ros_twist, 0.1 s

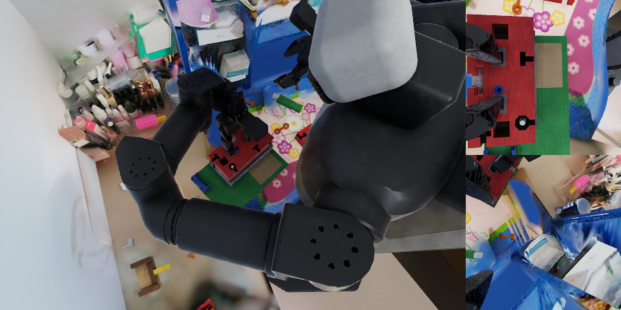R 269 -227 262, 57 8 -81, 17 -98 3, 92. L 273 -17 112, -24 6 -97, 29 96 -1, 52. Camera 111 304 1000, 17 -30 -94, -86 -51 0

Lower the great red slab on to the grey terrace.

right_twist: {linear: {x: 0.000, y: 0.000, z: 0.000}, angular: {x: 0.00, y: 0.00, z: 0.00}}
right_gripper: {position: 0.092}
left_twist: {linear: {x: 0.000, y: -0.002, z: -0.026}, angular: {x: 0.00, y: 0.00, z: 0.00}}
left_gripper: {position: 0.011}
